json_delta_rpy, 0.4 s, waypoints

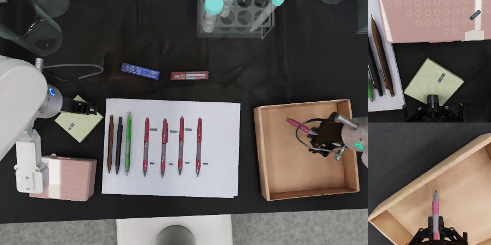R 437 -328 29, 0 0 -100, -84 55 0, 9. L 530 188 26, 0 0 -100, 17 98 0, 4. Camera 463 -31 594, 4 -2 -100, -7 -100 2

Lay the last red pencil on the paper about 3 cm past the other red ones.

{"right": {"position": {"x": 0.9, "y": -0.9, "z": 26.6}, "rotation": {"roll": 0.3, "pitch": -0.3, "yaw": -9.8}, "grip": 0.00}, "left": {"position": {"x": -19.2, "y": -78.0, "z": 24.0}, "rotation": {"roll": -1.1, "pitch": 0.4, "yaw": 26.5}, "grip": 0.00}}
